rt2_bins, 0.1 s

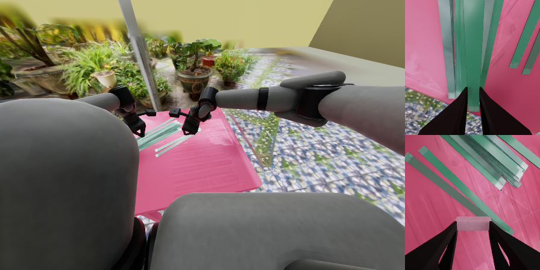R 490 138 91, 23 42 -88, 97 -19 16, 43. L 476 374 70, -2 -5 -100, -69 -72 5, 16. Base. Camera 67 62 500, 69 -1 -73, 0 -100 1

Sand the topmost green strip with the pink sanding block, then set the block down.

0 131 126 134 137 117 134 255 129 115 132 119 129 134 255 128 128 128
